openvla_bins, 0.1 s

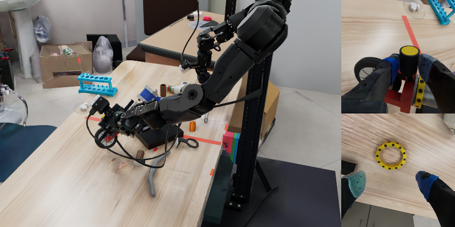R 134 -114 1496, 0 83 55, -14 -54 83, 60. L -209 18 1172, -51 -5 86, 59 -75 30, 22. Camera 776, 0 -84 -55

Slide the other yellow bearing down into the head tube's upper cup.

128 132 130 128 128 128 166 128 128 128 128 128 128 0
